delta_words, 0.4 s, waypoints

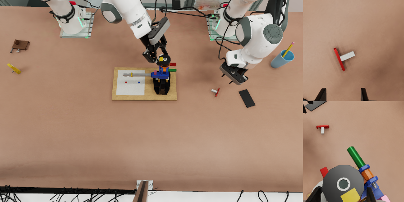R 54 674 440, 50 80 -33, -53 -2 -85, 65. L 416 803 401, -1 100 0, -65 -1 76, 50. Camera 936, 0 95 32, 100 0 0

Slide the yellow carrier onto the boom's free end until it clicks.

R left 17 up 26 away 6 tipright 1 close 2 L right 0 tipleft 1 close 1
